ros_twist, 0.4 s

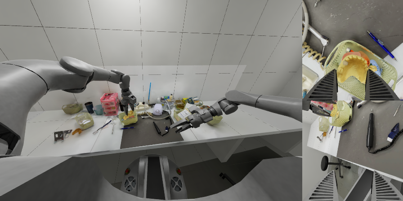R 184 -144 140, 0 81 -59, 25 -57 -78, 80. L 421 225 114, 14 0 -99, -80 59 -11, 66. Base. Camera -244 24 591, 89 0 -47, 0 -100 1

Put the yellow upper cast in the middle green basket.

right_twist: {linear: {x: 0.000, y: 0.000, z: 0.000}, angular: {x: 0.00, y: 0.00, z: 0.00}}
right_gripper: {position: 0.082}
left_twist: {linear: {x: 0.002, y: -0.002, z: -0.022}, angular: {x: 0.00, y: 0.00, z: 0.00}}
left_gripper: {position: 0.026}
cmd_vel: {linear: {x: 0.000, y: 0.000}, angular: {z: 0.000}}
